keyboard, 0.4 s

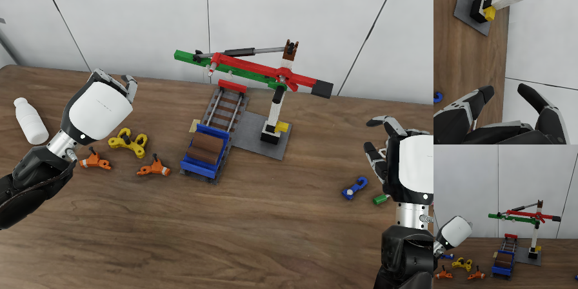R 292 573 322, -17 61 77, 1 -78 62, 30, tips -9 130 178, -6 181 173, -12 129 110, -34 125 105, -51 127 109. L -215 552 434, -14 48 87, 92 -25 29, 34, tips 54 128 170, 49 184 164, 41 132 105, 62 128 97, 78 128 96. Camera 759, -1 88 47, 100 1 0

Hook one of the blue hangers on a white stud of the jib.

R> z4 L> a14 f12 k9 q8 l10 z7
